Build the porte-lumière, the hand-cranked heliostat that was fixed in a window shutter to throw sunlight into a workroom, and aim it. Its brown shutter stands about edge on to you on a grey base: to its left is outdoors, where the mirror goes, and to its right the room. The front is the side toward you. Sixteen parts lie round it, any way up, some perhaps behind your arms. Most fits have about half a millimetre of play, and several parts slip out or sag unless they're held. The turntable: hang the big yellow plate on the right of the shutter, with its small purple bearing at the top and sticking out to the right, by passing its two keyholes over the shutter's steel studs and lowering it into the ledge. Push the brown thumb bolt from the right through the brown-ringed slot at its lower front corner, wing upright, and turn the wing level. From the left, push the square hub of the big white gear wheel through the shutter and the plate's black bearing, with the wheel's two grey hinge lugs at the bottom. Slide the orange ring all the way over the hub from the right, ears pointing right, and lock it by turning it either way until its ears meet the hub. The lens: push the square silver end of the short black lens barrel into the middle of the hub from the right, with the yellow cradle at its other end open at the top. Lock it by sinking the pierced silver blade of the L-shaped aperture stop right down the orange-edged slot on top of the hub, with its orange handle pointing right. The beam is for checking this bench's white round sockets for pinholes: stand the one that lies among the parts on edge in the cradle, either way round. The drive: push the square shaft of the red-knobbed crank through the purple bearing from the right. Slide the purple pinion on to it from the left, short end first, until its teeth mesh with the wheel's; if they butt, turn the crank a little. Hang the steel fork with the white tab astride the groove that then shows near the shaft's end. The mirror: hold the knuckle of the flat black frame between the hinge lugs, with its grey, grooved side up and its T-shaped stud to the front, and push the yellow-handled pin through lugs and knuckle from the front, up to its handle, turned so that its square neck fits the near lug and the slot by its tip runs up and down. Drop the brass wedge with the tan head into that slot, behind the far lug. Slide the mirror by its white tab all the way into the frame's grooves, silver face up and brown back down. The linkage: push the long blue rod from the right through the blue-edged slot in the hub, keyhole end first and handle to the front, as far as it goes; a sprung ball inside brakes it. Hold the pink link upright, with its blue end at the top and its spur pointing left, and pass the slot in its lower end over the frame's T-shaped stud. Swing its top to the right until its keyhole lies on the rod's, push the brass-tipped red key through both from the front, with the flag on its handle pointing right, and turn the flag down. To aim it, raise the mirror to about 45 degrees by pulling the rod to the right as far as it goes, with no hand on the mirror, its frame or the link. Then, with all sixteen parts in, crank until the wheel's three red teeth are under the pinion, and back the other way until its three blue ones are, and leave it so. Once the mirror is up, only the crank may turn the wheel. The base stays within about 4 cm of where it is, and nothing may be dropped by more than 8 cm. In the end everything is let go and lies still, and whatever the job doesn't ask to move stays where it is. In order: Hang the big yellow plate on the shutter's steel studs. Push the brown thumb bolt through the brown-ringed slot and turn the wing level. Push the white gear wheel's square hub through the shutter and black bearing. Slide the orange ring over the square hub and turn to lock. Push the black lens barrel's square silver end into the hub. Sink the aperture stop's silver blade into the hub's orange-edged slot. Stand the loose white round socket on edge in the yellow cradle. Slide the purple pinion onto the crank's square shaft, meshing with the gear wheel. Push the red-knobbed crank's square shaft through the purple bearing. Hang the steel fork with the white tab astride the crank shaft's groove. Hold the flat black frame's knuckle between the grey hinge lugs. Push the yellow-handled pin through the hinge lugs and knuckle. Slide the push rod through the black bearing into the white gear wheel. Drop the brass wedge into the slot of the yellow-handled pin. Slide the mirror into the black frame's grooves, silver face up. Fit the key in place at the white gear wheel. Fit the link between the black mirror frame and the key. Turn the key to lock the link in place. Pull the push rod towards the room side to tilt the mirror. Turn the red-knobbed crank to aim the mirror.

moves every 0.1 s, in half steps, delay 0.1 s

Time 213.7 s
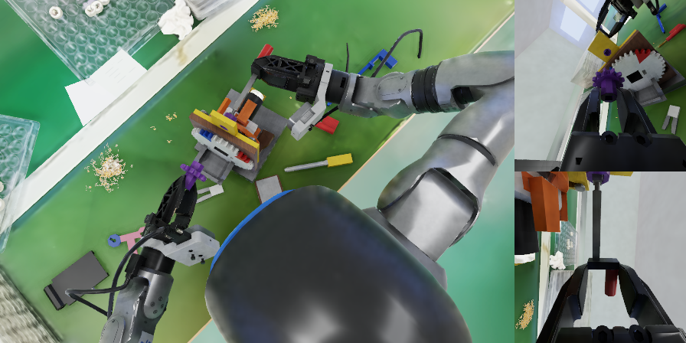C579 R501641323404503527497400498034e573606301 L477643279529518594551580469018e457618194

R488502477
R489500480
R487500479
R490500479
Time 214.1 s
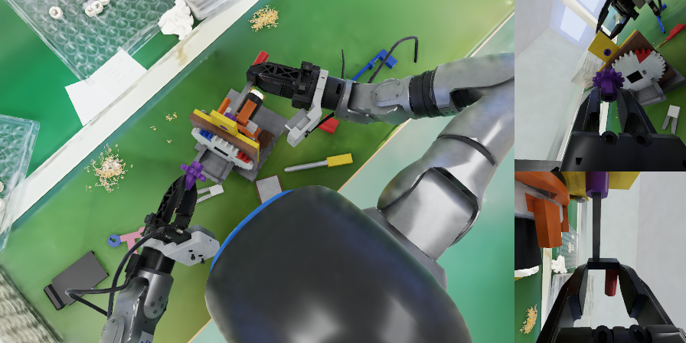C579 R499641320404503527497400500034e573607300 L477643279529518594551580469018e457618194

R490500479
R490500479
R490500479
R490500479
